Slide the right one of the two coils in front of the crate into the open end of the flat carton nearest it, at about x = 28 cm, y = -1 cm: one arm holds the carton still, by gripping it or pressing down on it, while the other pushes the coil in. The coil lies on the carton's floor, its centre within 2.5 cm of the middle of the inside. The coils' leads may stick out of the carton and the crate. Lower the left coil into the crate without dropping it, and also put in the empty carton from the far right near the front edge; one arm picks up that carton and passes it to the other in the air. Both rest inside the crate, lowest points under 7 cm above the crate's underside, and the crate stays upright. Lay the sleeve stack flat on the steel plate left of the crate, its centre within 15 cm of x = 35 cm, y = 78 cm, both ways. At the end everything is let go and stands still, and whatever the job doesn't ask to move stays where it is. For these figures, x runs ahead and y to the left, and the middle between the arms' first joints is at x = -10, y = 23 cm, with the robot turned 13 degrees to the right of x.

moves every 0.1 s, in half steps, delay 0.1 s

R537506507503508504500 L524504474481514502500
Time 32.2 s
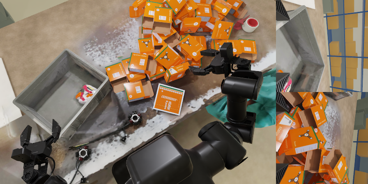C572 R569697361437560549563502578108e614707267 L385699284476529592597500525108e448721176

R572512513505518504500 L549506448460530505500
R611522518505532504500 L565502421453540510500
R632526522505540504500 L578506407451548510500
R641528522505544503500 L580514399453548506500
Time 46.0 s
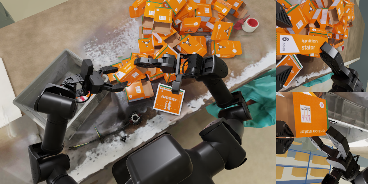C572 R495673343407529522469405495001e612700287 L484686333576549543555486418085e415683233

L511510505500500500460
L504504502500500500461
L503504499499500497479
L504502497499502497491e506510501
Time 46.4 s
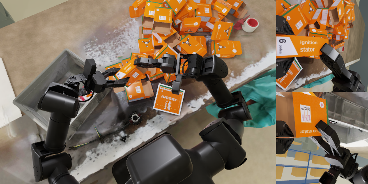C572 R495673343407529522469405495001e612700287 L484687334576549543556487418046e416684234

L504500497499502497493
L504500495498500499493
L504500495498500499493
L504502497
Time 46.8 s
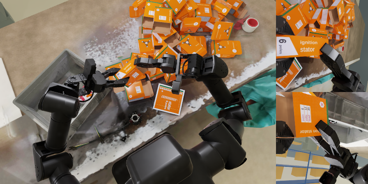C572 R495672343407529522469405495001e612700287 L484687334576549543555486418046e417685234

L504502497
L504502497
L504502497
L504502497
L504502497
L504500497
L504500497
L504500497
R503500499499500502530 L504500497
R504498500499500502530 L504500497
R505500498500500500524
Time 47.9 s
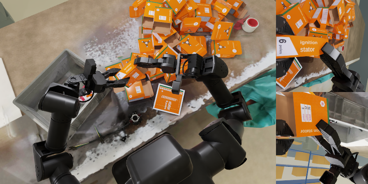C572 R495672343407528522470405496020e612700287 L485687333577549542555485418046e417685234

R502504496499498497510 L496498503
R515498492 L474484499512492499490
R530494488 L453470493520486496490
R545494484 L423458485538486490490
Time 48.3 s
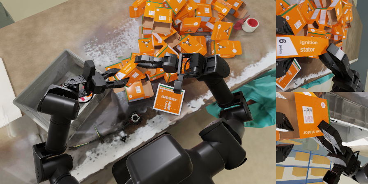C572 R498671343407528522470405497029e613700285 L481684333575545549558490419046e415689228

R552496485 L411452481554488484490
R544516488490508493471 L389476473540474486504
R534536490477514487471 L380494468522464486500
R522552486470516483479 L371494468512456484490
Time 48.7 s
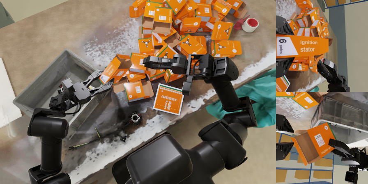C572 R507673341409534525466406506004e617700280 L461677328569520570570506429046e413698208

R518560491468518482500 L366500469504454482490e520540403
R512564488467518482500 L365502466499450484490e525534417
R512562488467518482500 L367498467494446484504
R511564486467518482500 L368498465487444485500
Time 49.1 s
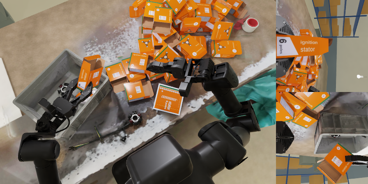C572 R511685341419551528458416534000e619700276 L435677322542513590591495459046e416705191

R513564486467518482500 L365498466484444488490
R511562486467516482500 L367494467481442493490
R511562487467516482500 L365494466478440494504e513514537
R510562489468516482500 L369488468480442499500e507508559
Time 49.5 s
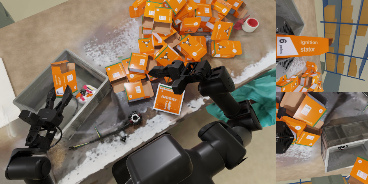C572 R514696341429566525456431557000e620699276 L411680316508525597599485496045e419707188

R511562487468516482500 L370484470483442503500
R511560487467518482500 L391508476479448506500
R512560488467518482500 L415532483477454507500e499494548
R510558489467516482500 L453570493473466505500e502498523
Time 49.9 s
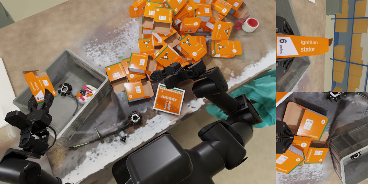C572 R518710340442580516460455580000e619695283 L385683310466542584591492541045e422709201

R512560490467516482500e495466551 L479606498468474502500
R512560493467516482500e493464550 L499626502470478492500
R514560494468518480500 L503630504476480486500e529520501
R512560493467518482500 L500624500477482487500e515514487
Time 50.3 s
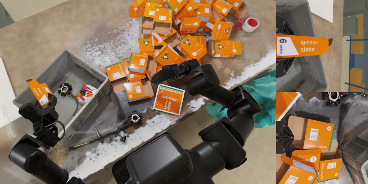C572 R521723339455589502469482593000e617691292 L383706310454558567582498557045e426712205

R512558493467518482500 L500618496477484487500
R510548494472514484500 L499586497483490489500
R507536495478510490500e489480528 L499564497486496491500e485492486
R503520495489504495500e500480518 L495538497492498494500e470484479
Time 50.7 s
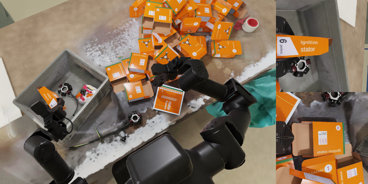C572 R523733338463592488480504598000e613689299 L383724310455569557578499563045e428713204

R504504502 L494528495491498496500
L496518498495500497521
R500502496 L495506502500500500522e479488483
R501502494 L494502499499498502517e480488481
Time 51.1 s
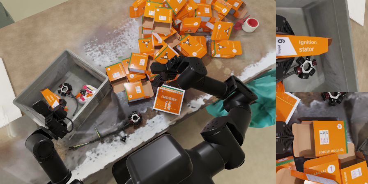C572 R523733338464593489481505598000e612687300 L383728309457572554578499563054e425711203

R501502494 L495504496497498501507
R501502494 L496502498
R500502496 L492498498
R500502496 L492498498
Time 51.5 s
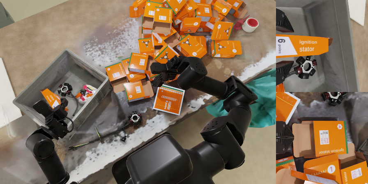C572 R523734338464593488481505598000e613687300 L383729309457572554578500563066e423710201

R500502496 L492498498
L492498498
L492498498
L492498498
L494498499
L496498500
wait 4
R499520502501500498500 L500472500508500506500
R496542503503500495500 L500444500514500511500
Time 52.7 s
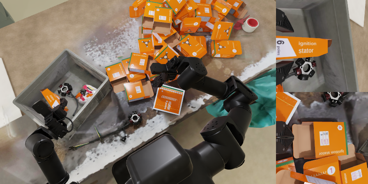C572 R523734338465593488480505598000e612687300 L382728309456571554577500564066e423710200

R496560503503500493500 L503410499522502519500
R494566504503498493500 L502386501528502525500
R496548503 L507374499532500526500
R498526499 L512374497532500525500
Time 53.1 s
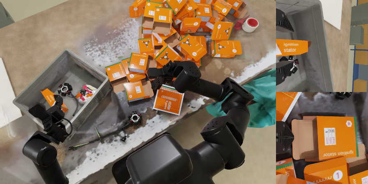C572 R523746339469595490479503598000e611689299 L382705310445551566577500564066e423711194

R512512490 L539404492532508507484
R525508481 L561430489531516491484
R541504471 L586466484527522477488
R549502468 L603486481525528468495
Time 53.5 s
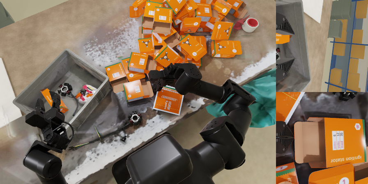C572 R527747335469594490479503598000e615689295 L393689309454536581583484554051e427713188

R551502467 L611498478522530464500
R551502467 L606496478522528464500
R553502468 L608496479519528465500
R554502466 L609498477516530463500
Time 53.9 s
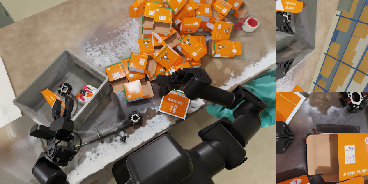C572 R536747329469594490479503598000e624687286 L417687305483530594584454529050e438719180

R554502466 L609498477514530462500
R554504466 L605498480514530462500e556514472
R554504466 L610496480515530460500
R555502464 L610496480513530460500
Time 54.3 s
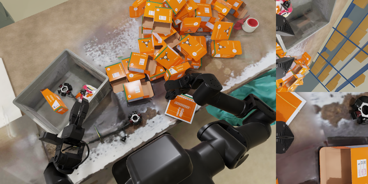C572 R547747322469595490479503598000e631685275 L439685301512519597572431505050e448721174

R545502471 L612498481511530459500
R535502479 L612502485511532459500e536496462
R520478490 L608512492508532466500e514492467
R511454496 L606522498502532472500
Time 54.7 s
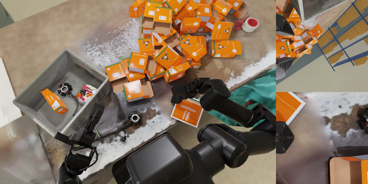C572 R553746316469595489479505598000e635685264 L462684298537504593549415484050e456722170

R519442494488518510500 L603528508501534480500
R534446485473532520500 L599532517500534487500e474502525
R545456484465542525540e500514436 L578526518500528491500e465500525
R552466485464546525540e502504436 L563522513499522493500
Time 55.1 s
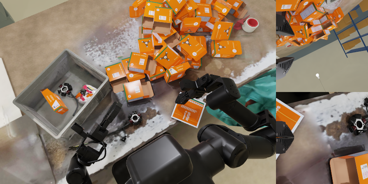C572 R558735312455587479494521598006e634687257 L480690301557498582535410474050e454722172

R560480482463546522536 L532512507500512496500
R557490479462546524518 L513504502
R555498478461546526506
R553500477461546526500e499490442 L504500500e485494495
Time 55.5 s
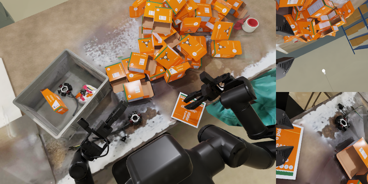C572 R567732307437573474515545588040e633689245 L484691302561497579532409472050e452723174

R553502477461546526500e504480446 Le483494494
R562504477460546523500 L505500498
R559504475459544525500 L505496498
R554504475459544525500 L504496497
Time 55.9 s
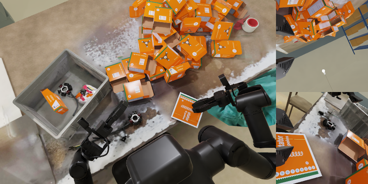C572 R577732302417551478527572564041e632687235 L484692302561497579532409472050e450722173

R554504475459544525500e502478463 L504496497
R555504473458546526500e506472465 L504498497
R562506472457544524500 L503498499
R560506473457544524500
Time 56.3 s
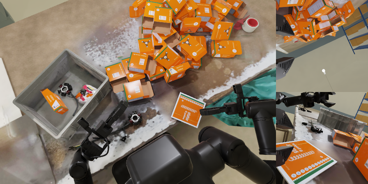C572 R589732295404527496525593527041e632685227 L484691302561497579532409472050e450722173

R551512478460544523500
R548518479460542523500e499486479
R531542486478524514500e507488499
R521568488492508503500 Le491496496
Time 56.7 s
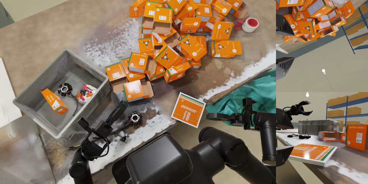C572 R597735292402514515514599500041e631684224 L484691302561497579532409472050e450722173

R504562495 Le491496496
R500554500
R499528502e508496515 L503498499
R500510500e512486508
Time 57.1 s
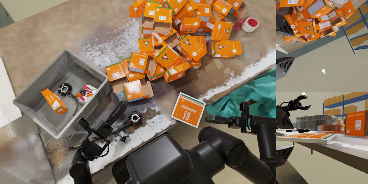C572 R598746292402513517512599499041e631685227 L484691302561497579532409472050e449721173

R504504495
hold
hold
hold
